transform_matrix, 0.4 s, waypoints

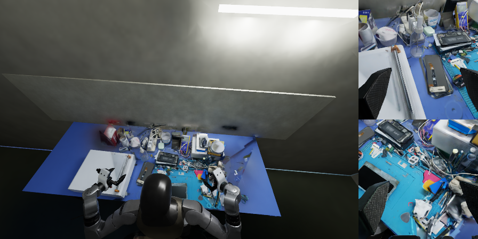R 165 -254 220, 64 44 -63, 53 -85 -6, 82. L 187 266 226, 79 -41 -47, -43 -90 7, 82. Camera -77 -67 1024, 64 -1 -77, 0 -100 2
right matrix: 0.559 0.528 0.639 0.165 0.292 -0.847 0.444 -0.254 0.776 -0.061 -0.628 0.220; gripper: 0.082
left matrix: 0.447 -0.428 0.786 0.187 -0.146 -0.901 -0.408 0.266 0.883 0.067 -0.465 0.226; gripper: 0.082

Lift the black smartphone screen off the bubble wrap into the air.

right matrix: 0.309 0.899 0.310 0.159 0.597 -0.438 0.673 -0.172 0.741 -0.023 -0.672 0.136
left matrix: 0.238 -0.773 0.589 0.240 -0.281 -0.635 -0.720 0.185 0.930 0.006 -0.368 0.166
